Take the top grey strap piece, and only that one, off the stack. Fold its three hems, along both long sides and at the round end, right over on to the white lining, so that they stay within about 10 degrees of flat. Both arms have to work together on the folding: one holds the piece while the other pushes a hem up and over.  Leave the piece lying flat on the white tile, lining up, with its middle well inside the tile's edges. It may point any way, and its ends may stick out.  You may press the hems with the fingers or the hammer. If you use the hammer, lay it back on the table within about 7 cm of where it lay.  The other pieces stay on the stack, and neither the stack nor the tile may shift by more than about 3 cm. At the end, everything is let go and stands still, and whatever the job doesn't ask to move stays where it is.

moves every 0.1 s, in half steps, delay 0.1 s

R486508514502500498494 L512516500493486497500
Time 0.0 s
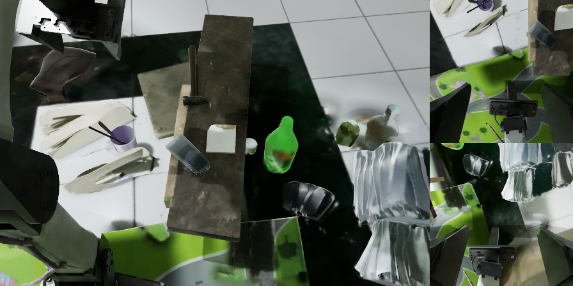C555 R589595332511587548597501477087 L453596362508588546598500483087

R472518531503500495494 L524532498487472494500
R454526545509500493482 L538552498483466493492
R446522557517502491486 L545564503483462493492
R448512559523506490491 L544566507487460494495
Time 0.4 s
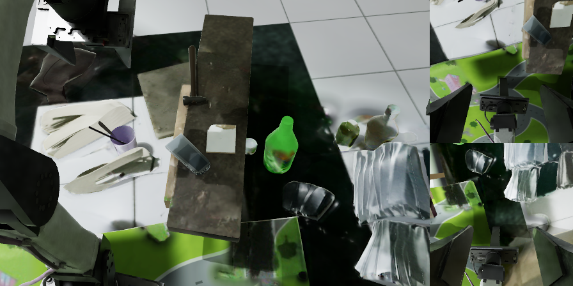C555 R583601336509589545598499481072 L457602360507591540599496491082

R448502557529510489486 L544564511489458496500
R443498553533512491486 L545562513491458495500
R441500550533512493492 L545560513493458495500
R438498546534512497486 L545564513491458495492
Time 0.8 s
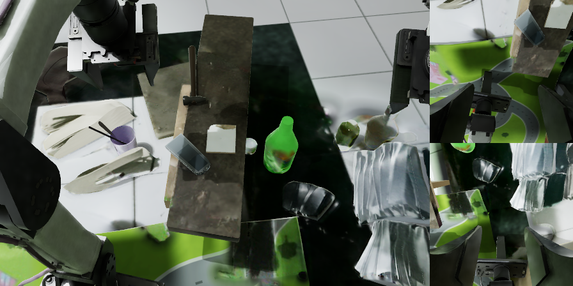C555 R572608343511586550599497483054 L465613359504595532600494507079

R436498546536512498486 L547566513491458495492
R436498542536512500492 L547566513491460495495
R431496537537512502486 L546568511491460495500
R430492533539512506487 L544568509491460495500
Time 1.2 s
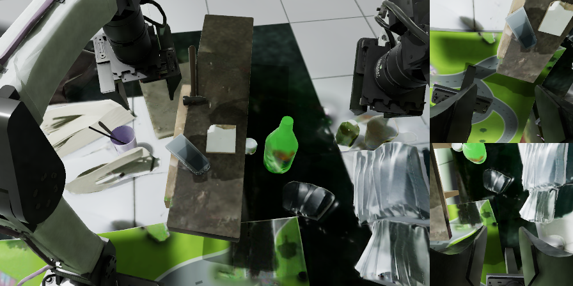C555 R559614347512581557599496484038 L472623360501597525597492524072

R430490529540512508492 L544568509489460496500
R427490523540512510486 L546568509489460496494
R424488520541512514486 L546570507489460496494
R426488518541512516492 L545570505490462498500
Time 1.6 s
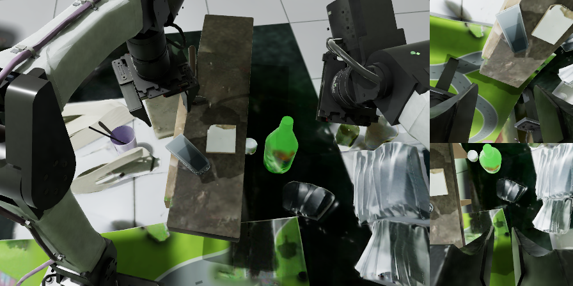C555 R546619349511575565599499485018 L479634360500598518591492540068

R427486511542512520487 L543572505487462496500
R424484506542512522487 L545574505487462496500
R423482502540512524500 L545576501487462494500
R425480497539510528500 L542572500487466494500
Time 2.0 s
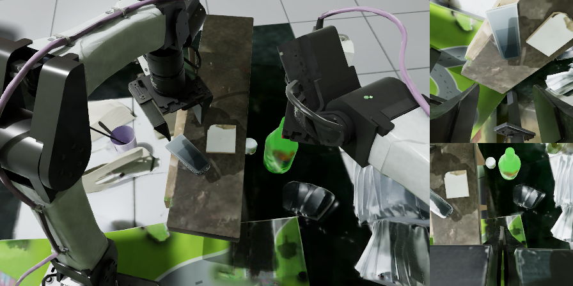C555 R533624347506568573599506486000 L485646361499599512584495555066

R428480493539510530500 L540568498487468494500
R429480487537510533500 L536564500489472494500
R428478481538510535500 L530554497491480495500
R430478476536510539500 L523546494493488495500
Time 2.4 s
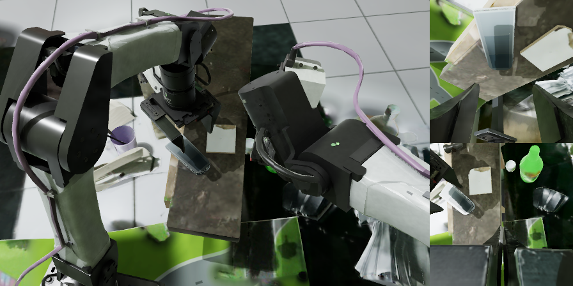C555 R520628342499560580598516489000 L489656362499600508575496566066

R436478476534510539500 L517538493495492497500
R458468488528512534500 L513528492496494499500
R466464491526512535500 L511518490496496499500
R470464490524510535500 L511512490494498499500
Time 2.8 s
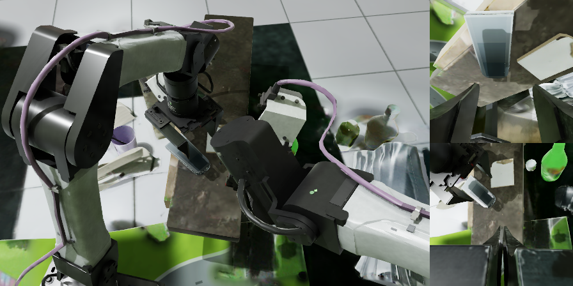C555 R510631336492552585596527492000 L491661363500600508573495568066

R471472482521508531500 L508510489494498499500
R474472486519506529500 L506510485492498501500
R478468491518508528500 L506510485492498501500
R488466498516508522500 L504508487492498501500
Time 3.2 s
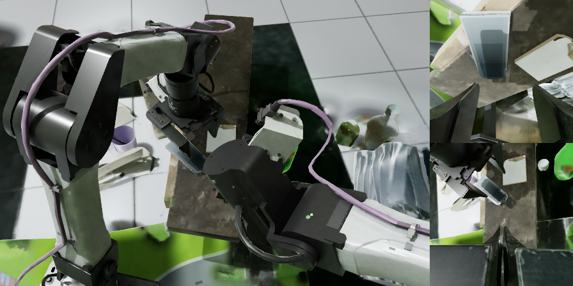C555 R506633332488546588593536494000 L492661363500600508572494569066

R490466498513508520500 L502504490
R490468498513506520500 L498500490
R489472492513506520500 L497498492
R491474491513506520500 L497498492
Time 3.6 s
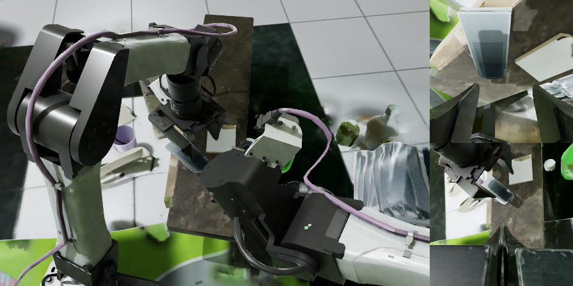C555 R504632331486543589592540495000 L493662362500600506572495570066

R489472492511506521500 L497498492
R493470497511506519500 L497498494
R496468501511506517500 L497498496
R499470504510506515500
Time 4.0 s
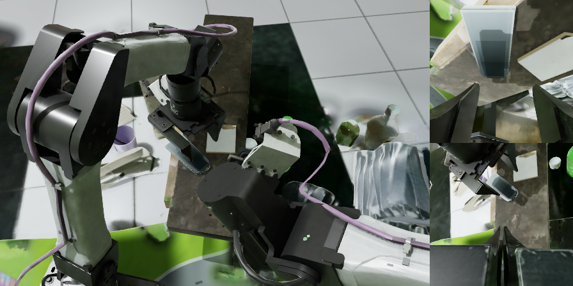C555 R503633329484541590590543496000 L492662361500600505572497570066

R501470504508506513500
R501472504508506513500
R500472502508506511500
R498476502507504509500
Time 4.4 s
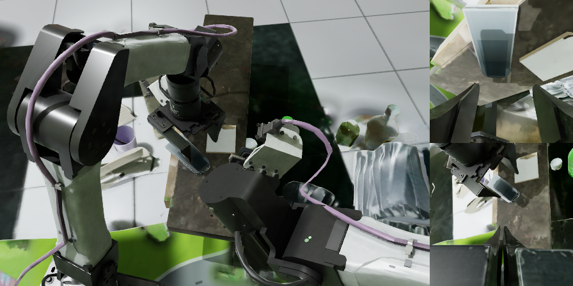C555 R503632329484540590589545496000 L492662361500600504572497570066

R498486502505502505500
R500494502
hold
hold
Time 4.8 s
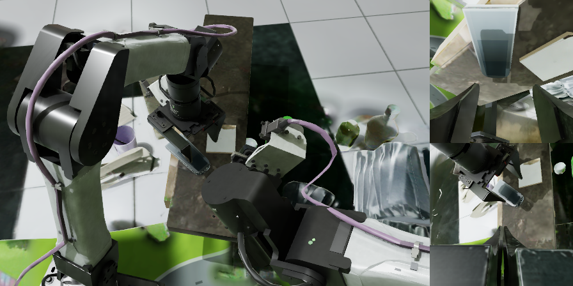C555 R502629329484536592587548496000 L492662361500600504572497570066

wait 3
L496500499504502499500
L491502493506502501500
L486512488507502503500
L482516489509502503500
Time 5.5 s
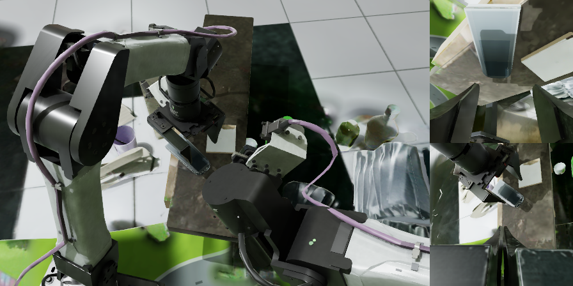C555 R503629329484536592587548496000 L491663360499600503572499570066

L488508500514502500500
L494504511518502499500
L495504519518502499500
L495508521516502500500
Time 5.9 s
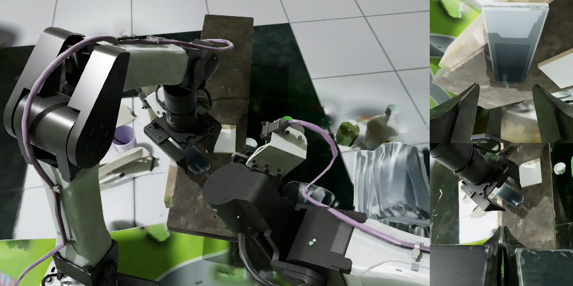C555 R503629329484536592587548496000 L490667356498600502572500570066

L495506519516502500500
L495508517514502502500
L493510517512502502500
L493510517512502502500
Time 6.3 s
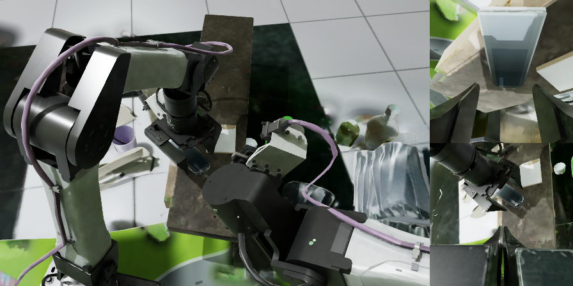C555 R503629329484536592587548496000 L490668357499600504572498570066

L492510515510502502500
L492510513510502502492
L492510511509502503492
L490510512509502503495
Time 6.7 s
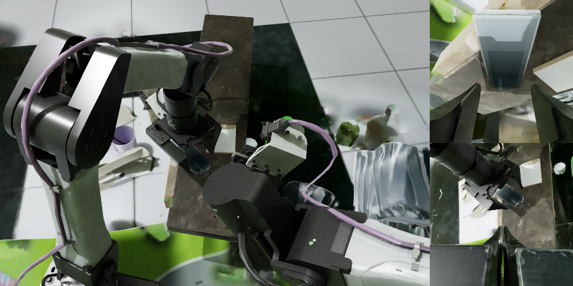C555 R503629329484536592587548496000 L490668358500600505572497570061

L489508510509502503500
L489508510509502503500
L489508510509502505500
L492504511507500503500
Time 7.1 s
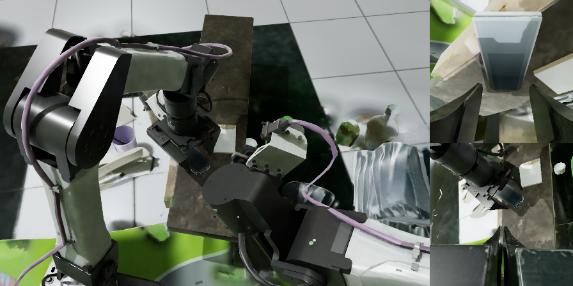C555 R503629329484536592587548496000 L490669358499600506572497569058

L494500511506500501500
L497498507
hold
L500496500
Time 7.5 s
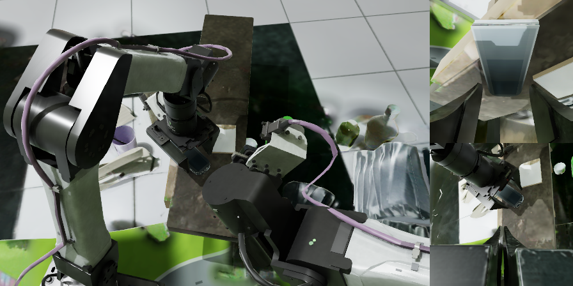C555 R503629329484536592587548496000 L490670359498600508573496569058

L500494502
L500494500
L500494500
L500496500
L500496500
hold
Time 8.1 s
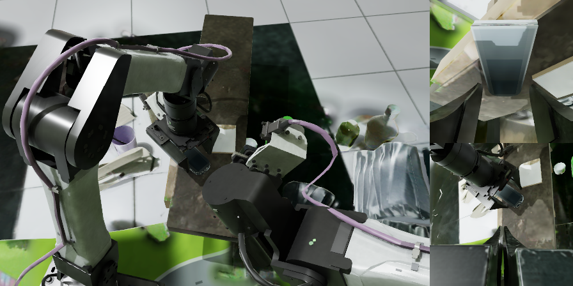C555 R503629329484536592587548496000 L490670359498600509573495569058

hold
hold
L500500498500500500471
L500500498500500500471
L500500498500500500483
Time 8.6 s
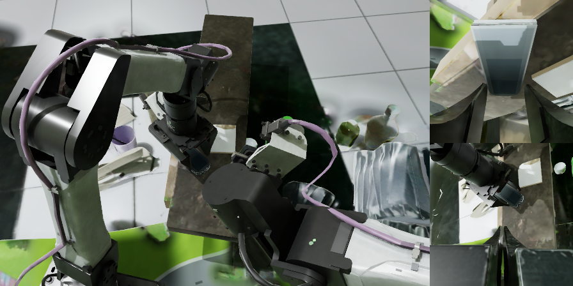C555 R502629329484536592587548496000 L490670359499600509573495569043

L500500498500500500489
L500500498498500500489
L500500500500500500489
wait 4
L500494500
L502488498
L502476498500500498490
L501466496499502496490
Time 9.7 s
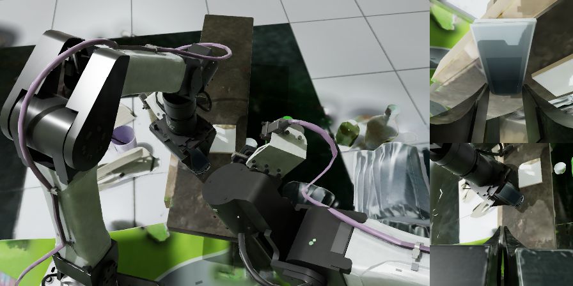C555 R502629329484536592587549496000 L490669359499600510573494568040

L503458493499508482490
L507454495499514468490
L509454495497516456490
L514460488497520452490
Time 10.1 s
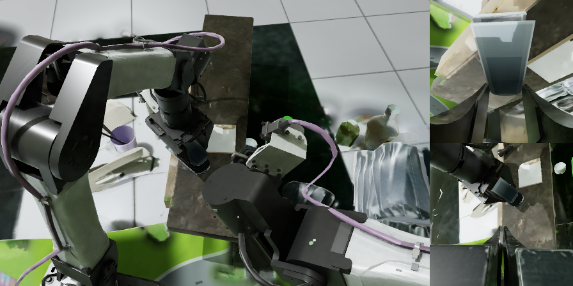C555 R502629329484536592587549496000 L489663360507599512574487566040

L524464484496524448490
L531462489498526446490
L534456495501526443490
L534454497503526441490
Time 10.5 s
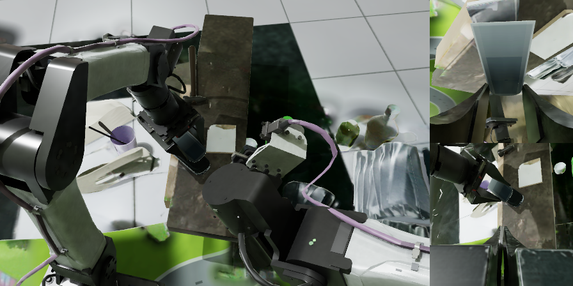C555 R502629329484536592587549496000 L489658358528596509574473561040

R495506517 L536452498505526439490
R491512534 L538450500505526439490
R483522557 L541452502505526441490
R477530572 L539456504506524444490
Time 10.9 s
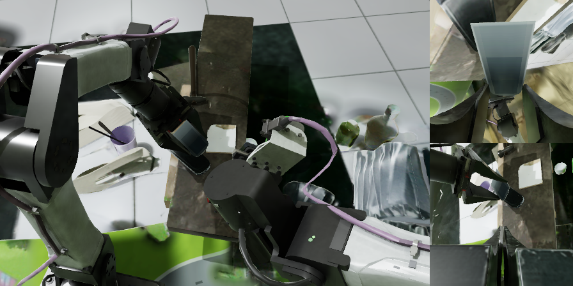C555 R503630331484537592587549495000 L491652358551586505571455554040

R472526569 L537464506503520451490
R471512561503494506500 L534472511501518455490
R470500555505494507500 L531476515502516459490
R471496551507496507500 L529476518502514461490
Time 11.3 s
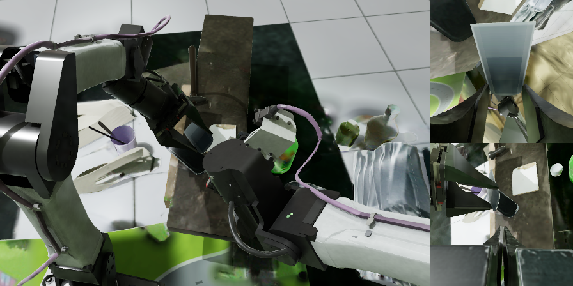C555 R502637340487540591588546493000 L494648357566575501565441548040

R473492547507496507500 L525476520503510465490
R472486543507496507500 L523480521503508469490
R476482540507496507500 L519482521503508469490
R476482538507496507500 L519484521503508467490
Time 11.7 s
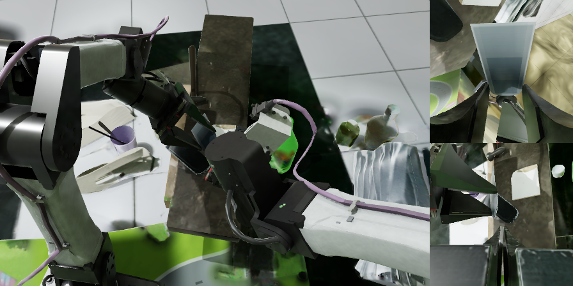C555 R502640345486541590588546493000 L496646357574567498561434545040

R477484536507498507500 L517486522503510467490
R479486536507498505500 L517486522503510467490
R479486536507498505500 L517486522503510467490
R481482531507498505500 L515486520502506471490
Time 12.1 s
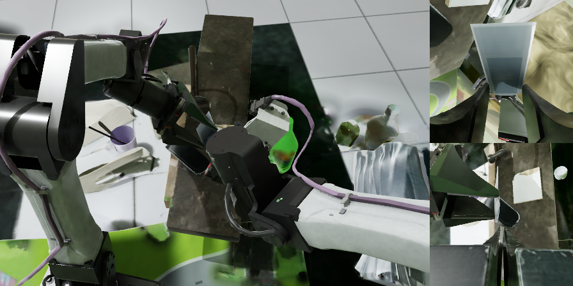C555 R501641347485540590588547494000 L497646357580560496556429542040

R480480527507498505500 L513486518503504477490
R481480523507498505500 L511486519501502482490
R481480521507498505500 L509488519502502484490
R483482521507500505500 L509490519500500486490
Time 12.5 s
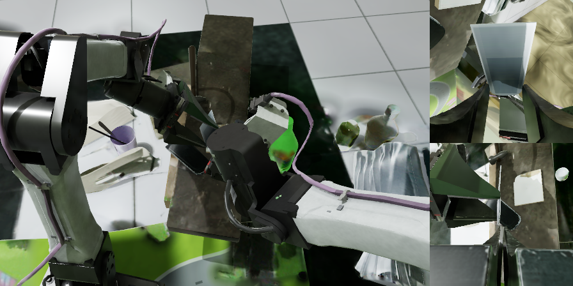C555 R501641348485540590588547494000 L498645358583556495553426540040

R483482521507500505500 L509492519500500486490
R487484518507500503500 L506494513498500488490
R492488511 L505494509499500492490
R497494505 L503494504
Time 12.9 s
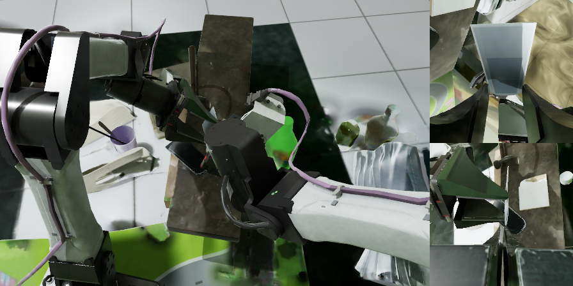C555 R499639351484538591587548495000 L499645360585552494550423541040

L502496502
hold
hold
hold
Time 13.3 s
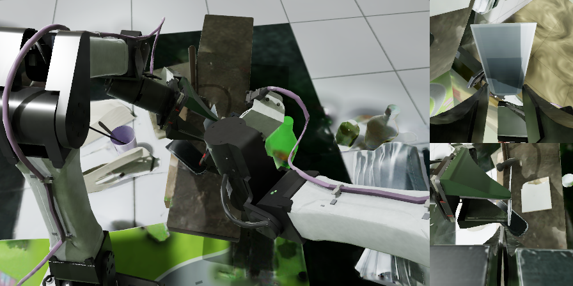C555 R499638351483537592587549496000 L499644360586551494548422541040

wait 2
R500498502498498500500 L501500496
R501494504496496501500 L501496494
R501492504496494501500 L502494488
R500494500494494501500 L503492483
R501500494494494499500 L503492481
R501502492493494497500 L503492479
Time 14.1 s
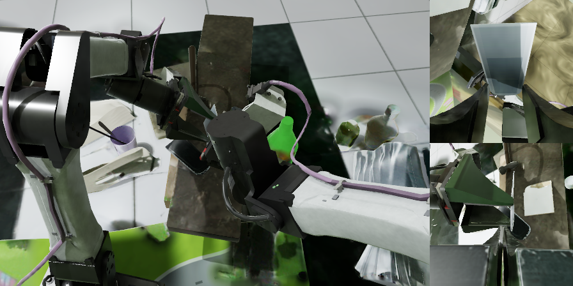C555 R499637353482536591586551497000 L499644360586551494548422540040

R502504490495496497500 L503490477
R505504491495496497500 L503490477
R505504491495498497500 L503488479
R505504491495498497500 L503490481
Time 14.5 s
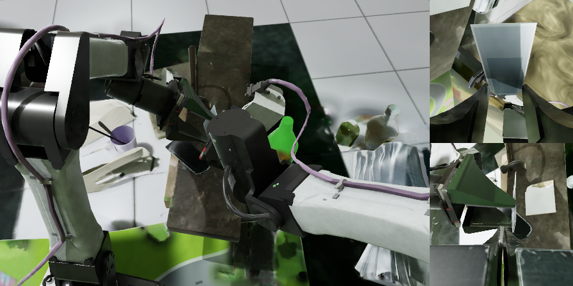C555 R498637353481537591586551498000 L499644360586551495548422540040

R505502491 L503490481
R503498493 L503490481
R503494495 L503490481
R502492498 L502492486
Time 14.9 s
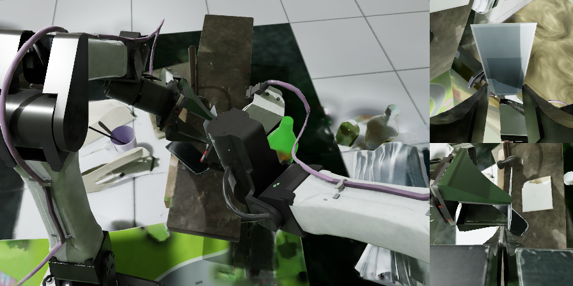C555 R499638352481539590587549497000 L499643359586551495548422540040

R500492500 L503496491
L503502493
L501504496
L500504498
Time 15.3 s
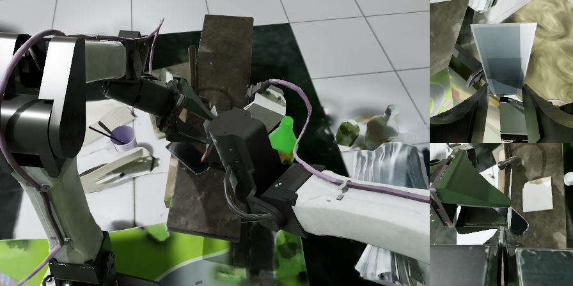C555 R499637352480539590587549498000 L499642358586551495548422541040

hold
hold
L500502498
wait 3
R500500500500500500514
R500500500500500500510
R500500500500500500508
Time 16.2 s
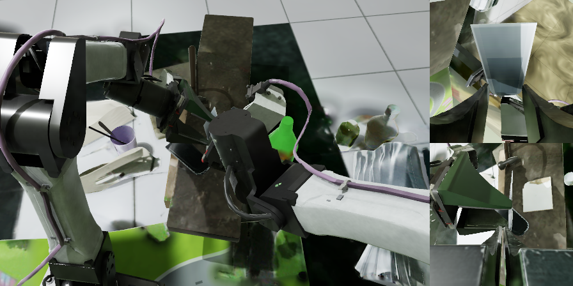C555 R499637352480539590587549498007 L499643357586551495548423541040

hold
hold
hold
hold
R500500500500500500523
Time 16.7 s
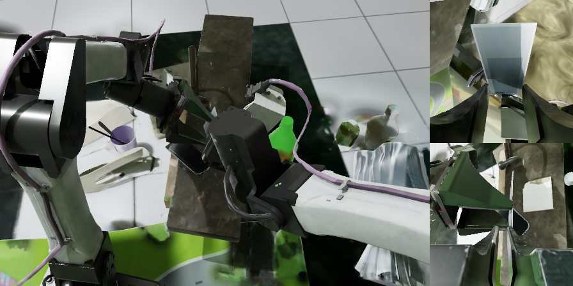C555 R499637352480539590587549498011 L499643357586551495549423541040

R500500500500500500523
R502502500500500500514
R510508500
R510508500
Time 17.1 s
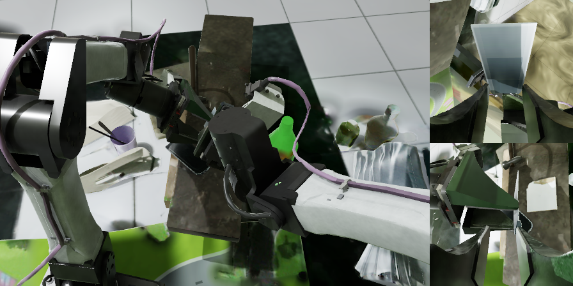C555 R498636352478538590586551499034 L500643357586551495549423540040

R508508501
R508508501
R508508501
R508508501
R508508501
R508508501
R506506499
R502504500
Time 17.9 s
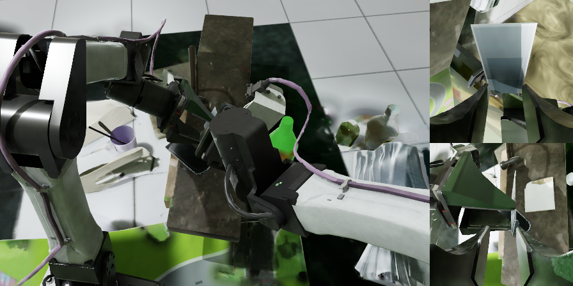C555 R499637352480539590587550498034 L500643357586551495549423540040

R494498499
R491498497
R491498497
R491498497
R491498497
R494498499
R494498499
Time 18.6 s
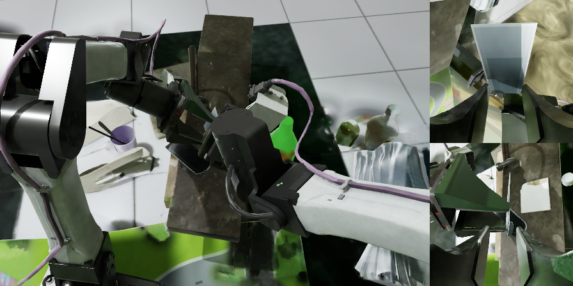C555 R500638352481539590587549497034 L500643357586551495549423541040

R494496499
R494498499
R496498501
R496498501
R496498501
R496498501
R496498501
R498496500
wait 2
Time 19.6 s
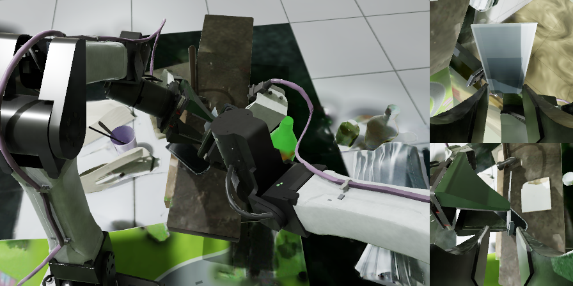C555 R500638352481539590587549497034 L500642357586551495549423541040

hold
R498496500500502500490
R498498502500502500490
R500498502500502500494
R496494501
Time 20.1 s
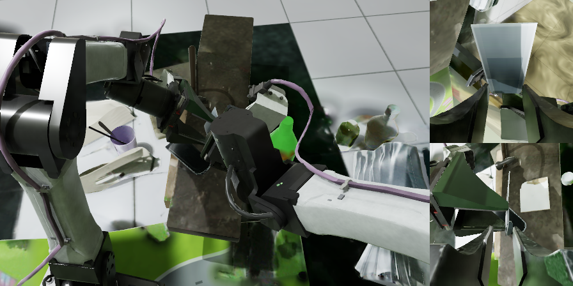C555 R500638352481539590587549497025 L500642357586551495549423541040

R496494501
R496494503
R496496503 L500500498
R496494501 L501498496
R496494503 L501498494
R496496503 L501496492
R496496501 L502496490
R496496501 L502496490
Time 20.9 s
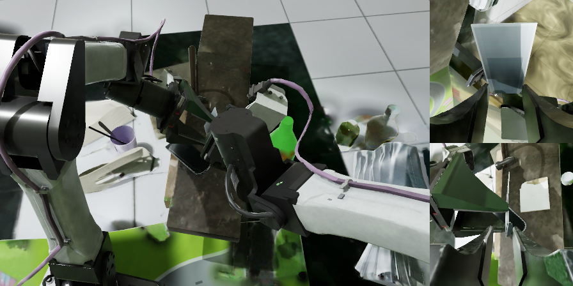C555 R500638352481540590587548497025 L500642356586551495549423540040

R498496500502500502494 L502498490
R498498502502500502494 L503498493
L503498493
R496496501 L503500495
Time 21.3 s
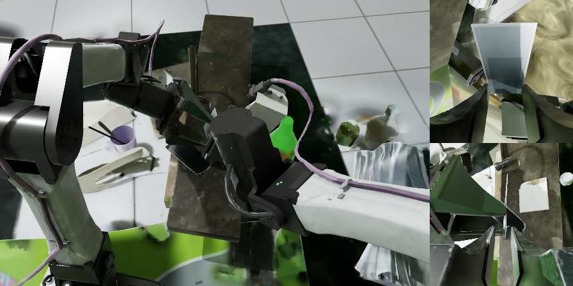C555 R500638352482540590588548496020 L499641355586551495548422541040

R496496501 L503500495
R496498501 L504500497
R496496501 L504500497
R496498501 L504500497
R496498501 L504502497
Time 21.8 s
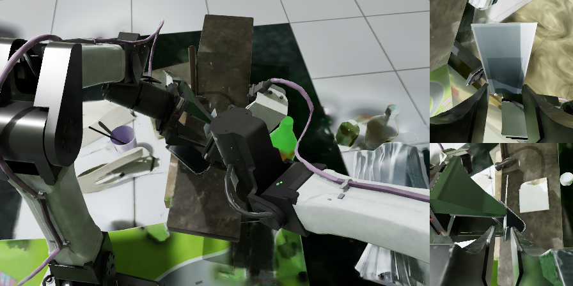C555 R500638352482540590588548496020 L499641355586551495548423541040

R496498501 L504502499
L504502499
L504502501
L504502501
L502502502
hold
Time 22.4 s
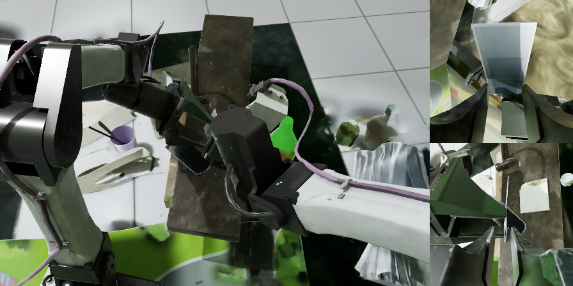C555 R500637352482539590587548496020 L500641355586551495548423542040

hold
hold
L502502498
hold
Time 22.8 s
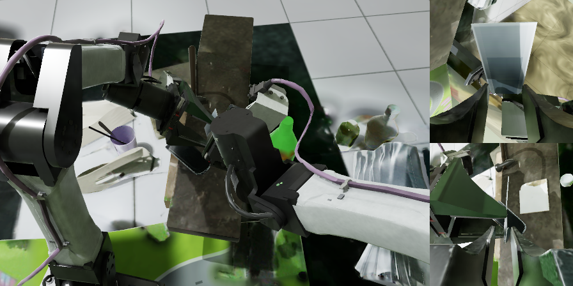C555 R500637352482539591587548496020 L500641355586551495548423541040

L501500496
L501500494
L499500494
L499498496
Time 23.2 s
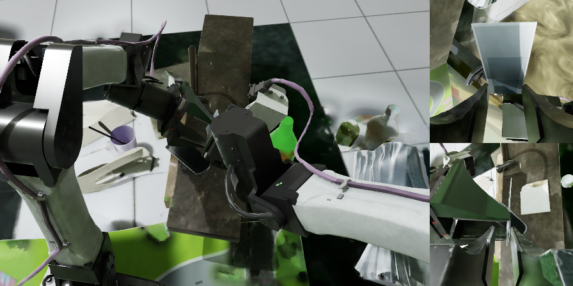C555 R500637353482538591587549497020 L500641354586551495548422540040

L499500496
L499500496
L499500496
L499498496
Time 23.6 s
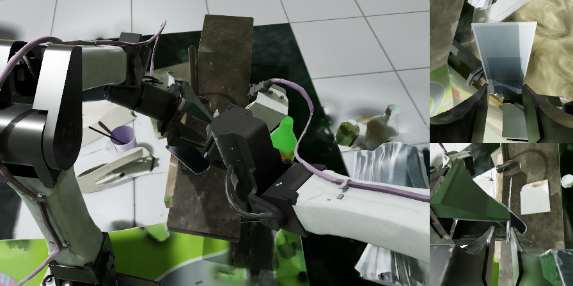C555 R500637353482538591587549497020 L500641354586551495548422540040

L499500496
L499498496
L499500496
L499500496
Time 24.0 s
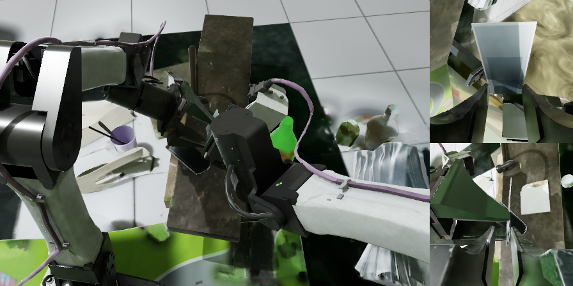C555 R500637353482538591587549497020 L500641354586551496548422540040

L499500496
L499500496
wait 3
R502504498 L500498498
R506506497
R508508497500500500493
R510512496502500502493
R508508499502500502492
R506504499502500502495 L503494504
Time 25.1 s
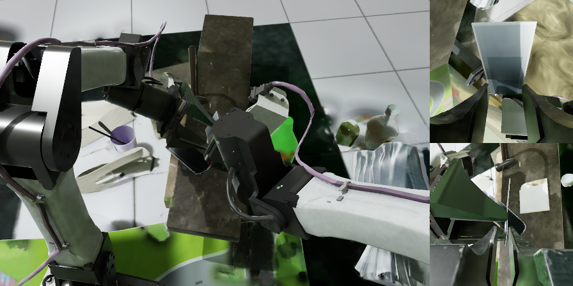C555 R500638352482538591587549497013 L500642354585552495549423541040

R506502501 L501494504
R504500501 L501494504
L501494504
L501494504
